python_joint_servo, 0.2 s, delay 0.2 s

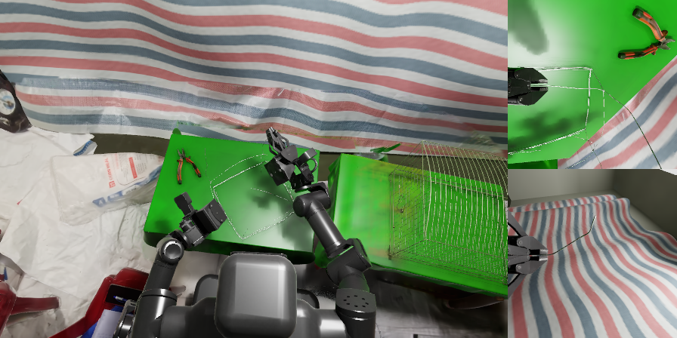R joints -31 -16 40 -64 -52 -23 17, 653 -49 310, 77 56 32, 63 -73 -26, 1. L joints 13 23 -7 -115 84 35 42, 439 152 81, 68 -28 -68, 25 -77 58, 4. Camera 15 4 1340, 43 0 -90, 2 -100 1
right.servo_j([-0.536, -0.272, 0.701, -1.122, -0.916, -0.393, 0.303])
right.gripper.move(0.001)
left.servo_j([0.225, 0.402, -0.128, -2.015, 1.473, 0.610, 0.731])
left.gripper.move(0.004)

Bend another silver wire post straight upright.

right.servo_j([-0.558, -0.388, 0.715, -1.336, -0.973, -0.102, 0.120])
right.gripper.move(0.000)
left.servo_j([0.225, 0.402, -0.129, -2.016, 1.473, 0.609, 0.731])
left.gripper.move(0.000)
